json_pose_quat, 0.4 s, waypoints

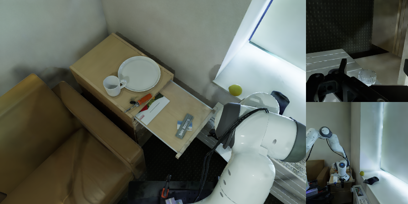R 401 -138 169, 27 35 -90, 57 69 44, 88. Camera 52 188 1330, 45 1 -89, 2 -100 0
{"arm": {"position": [0.401, -0.138, 0.169], "rotation": [0.071, 0.328, 0.917, 0.214], "gripper": 0.088}}

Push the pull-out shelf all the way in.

{"arm": {"position": [0.421, -0.135, 0.132], "rotation": [0.083, 0.330, 0.912, 0.228]}}
